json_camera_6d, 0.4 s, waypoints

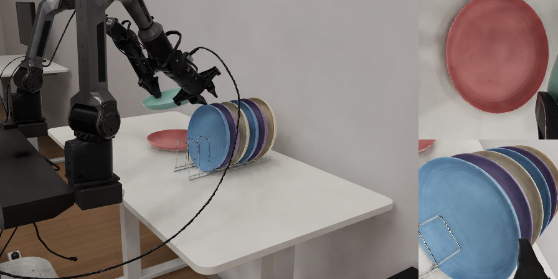R -2 -119 1284, 47 33 82, 79 -57 -22, 29. L -185 -158 1637, 48 88 2, 43 -21 -88, 3. Camera 498, 0 -96 -29
{"right": {"position": [-0.002, -0.119, 1.284], "rotation": [-0.392, -0.756, 0.525, 0.794, -0.566, -0.223], "gripper": 0.029}, "left": {"position": [-0.185, -0.158, 1.637], "rotation": [0.765, -0.426, 0.482, 0.433, -0.213, -0.876], "gripper": 0.003}}

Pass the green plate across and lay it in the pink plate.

{"right": {"position": [0.006, -0.089, 1.282], "rotation": [-0.421, -0.710, 0.565, 0.760, -0.615, -0.208], "gripper": 0.030}, "left": {"position": [-0.180, -0.091, 1.706], "rotation": [0.769, -0.178, 0.615, 0.589, -0.179, -0.788], "gripper": 0.000}}
